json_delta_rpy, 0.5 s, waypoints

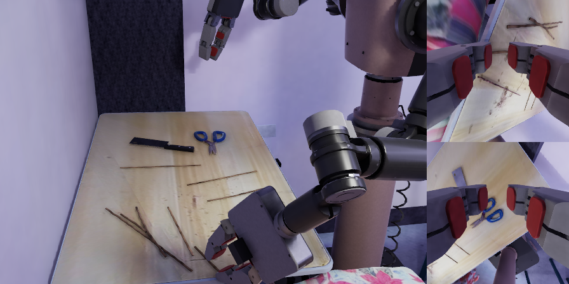R 430 -420 260, 32 -2 -95, -67 -72 -21, 37. L 512 392 25, 32 -59 -74, 36 -65 67, 35. Camera 632 1169 659, -13 -90 -41, -99 14 0

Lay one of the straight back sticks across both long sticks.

{"right": {"position": {"x": -0.2, "y": -0.2, "z": -0.2}, "rotation": {"roll": 0.0, "pitch": 0.0, "yaw": -0.1}, "grip": 0.34}, "left": {"position": {"x": 1.8, "y": -1.5, "z": 51.1}, "rotation": {"roll": 0.2, "pitch": -0.2, "yaw": -0.1}, "grip": 0.35}}
